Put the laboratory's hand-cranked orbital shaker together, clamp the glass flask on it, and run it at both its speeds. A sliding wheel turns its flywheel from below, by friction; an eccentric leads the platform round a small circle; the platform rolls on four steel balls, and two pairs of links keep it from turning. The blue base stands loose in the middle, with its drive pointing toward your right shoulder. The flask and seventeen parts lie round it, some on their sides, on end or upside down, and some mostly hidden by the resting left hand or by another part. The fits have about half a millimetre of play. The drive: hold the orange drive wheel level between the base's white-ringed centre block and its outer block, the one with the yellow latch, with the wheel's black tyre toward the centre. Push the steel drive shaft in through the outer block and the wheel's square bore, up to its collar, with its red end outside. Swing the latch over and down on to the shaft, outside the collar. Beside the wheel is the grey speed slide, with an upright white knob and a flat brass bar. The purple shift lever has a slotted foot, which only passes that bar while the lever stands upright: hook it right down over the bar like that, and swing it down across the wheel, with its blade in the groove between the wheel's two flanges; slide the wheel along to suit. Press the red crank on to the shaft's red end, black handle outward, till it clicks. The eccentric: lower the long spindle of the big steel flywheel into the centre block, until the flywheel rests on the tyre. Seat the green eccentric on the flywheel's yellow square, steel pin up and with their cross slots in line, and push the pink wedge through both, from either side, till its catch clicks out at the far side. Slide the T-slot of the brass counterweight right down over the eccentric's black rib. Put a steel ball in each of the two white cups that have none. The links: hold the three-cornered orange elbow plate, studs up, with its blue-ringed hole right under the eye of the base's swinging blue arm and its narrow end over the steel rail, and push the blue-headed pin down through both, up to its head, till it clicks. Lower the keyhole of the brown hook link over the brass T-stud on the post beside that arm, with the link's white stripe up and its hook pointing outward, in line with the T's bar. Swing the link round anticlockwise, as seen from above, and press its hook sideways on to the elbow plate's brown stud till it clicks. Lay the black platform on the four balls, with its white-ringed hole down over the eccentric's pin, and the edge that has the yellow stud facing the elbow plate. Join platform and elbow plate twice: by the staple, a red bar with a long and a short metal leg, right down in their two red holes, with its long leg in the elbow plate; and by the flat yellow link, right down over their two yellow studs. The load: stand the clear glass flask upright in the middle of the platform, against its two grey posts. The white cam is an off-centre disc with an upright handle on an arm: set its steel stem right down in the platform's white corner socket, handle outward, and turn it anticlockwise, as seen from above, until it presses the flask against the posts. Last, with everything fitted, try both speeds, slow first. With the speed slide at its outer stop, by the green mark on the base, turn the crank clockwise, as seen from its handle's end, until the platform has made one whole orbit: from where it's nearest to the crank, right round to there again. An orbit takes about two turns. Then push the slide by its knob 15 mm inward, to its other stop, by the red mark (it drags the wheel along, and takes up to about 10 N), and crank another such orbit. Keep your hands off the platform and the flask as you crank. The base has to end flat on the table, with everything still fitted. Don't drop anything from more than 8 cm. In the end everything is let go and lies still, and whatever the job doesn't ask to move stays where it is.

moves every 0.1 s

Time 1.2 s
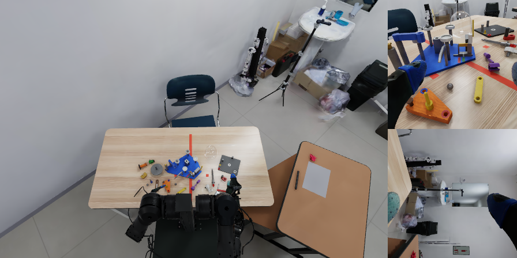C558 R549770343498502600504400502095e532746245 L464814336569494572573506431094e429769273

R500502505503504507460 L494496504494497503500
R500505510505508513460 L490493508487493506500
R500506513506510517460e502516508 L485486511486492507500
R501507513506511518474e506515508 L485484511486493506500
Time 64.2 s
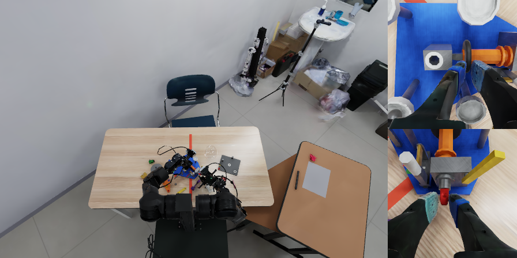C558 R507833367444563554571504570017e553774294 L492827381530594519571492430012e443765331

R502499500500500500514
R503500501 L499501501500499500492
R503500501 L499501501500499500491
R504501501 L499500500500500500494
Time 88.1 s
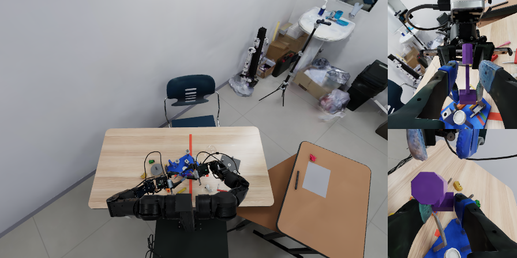C558 R479795353403517481475452584022e559762323 L486782347596504529523551417024e405750301

L491501498
L493501499
L496501499
L498500500
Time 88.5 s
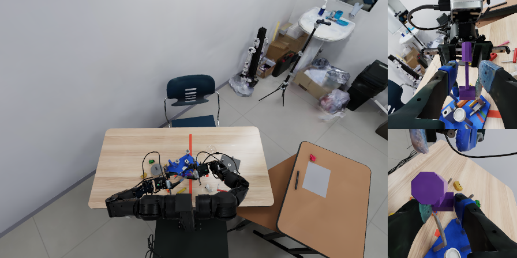C558 R479795353403517481475452584022e559762324 L484782346596504529523551417024e405749300

hold
hold
hold
R501501515500504497490 L496494502500499505515
R501502530501507494490 L493488505499498509515
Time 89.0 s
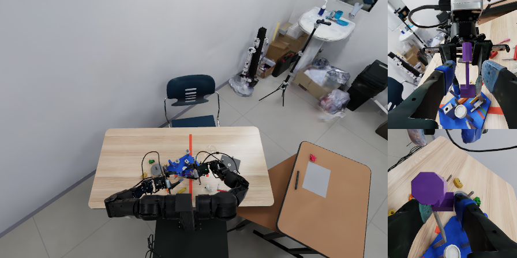C558 R479796356403520484476452585022e558762324 L483781347595508530522551417034e404746300

R501500537501507494490 L492484506500498511510
R498499538502509493490 L486486507499497513500
R497502539502511491490 L482488505498497514500
R497500525502507494490 L485493504499498510500
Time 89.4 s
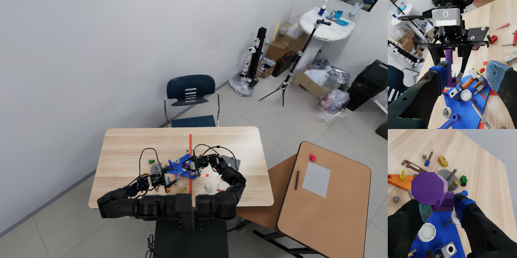C558 R479797370405531496481452586022e555761328 L478777348591524533517551416040e401737297

R497500518502507493490 L485496504499497511500
R497503517502510490490e503495503 L482498505497496514500
R495501506502512490490e509497497 L482498506497496516500
R496502495503511489490 L485500508498495516500
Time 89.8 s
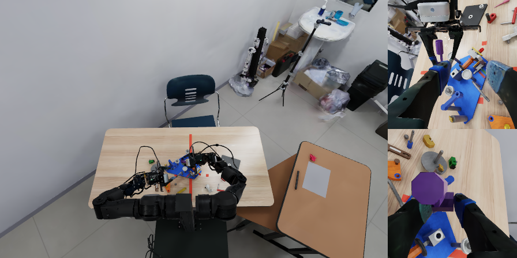C558 R478798376411544512488452587022e556760329 L472777350583542536512549414040e399730295

R498502485502508493490 L495501508499497511500
R497500482501504496490 L502501506500499506500
R499499486500504497490e510496495 L506501505
R499499489500503498490e509495498 L507500503500500501500
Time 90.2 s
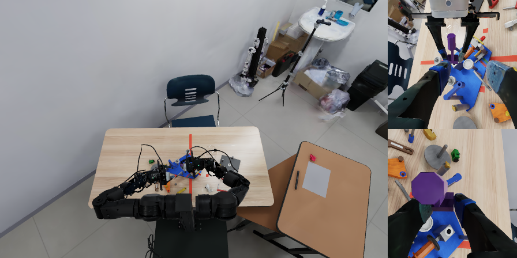C558 R477798371415550519491452587022e560761325 L472778352578550537510549413040e399730296

R500501490501501498490 L506500504
R500500492501502498490 L505500503500500501500
R500501491500503498490 L505501503500500502500
R500500491500502498490 L505501503
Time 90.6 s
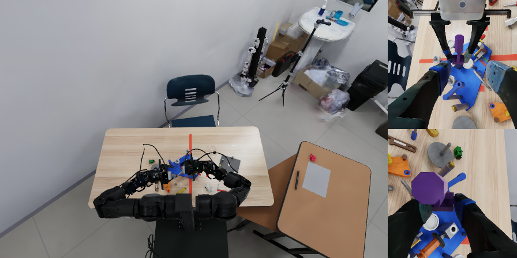C558 R476799368418552522492450586022e561760324 L473779353577552537510548413040e400732297

R500500493 L505499503
R500500496 L503499502
R501501498 L501499501
hold
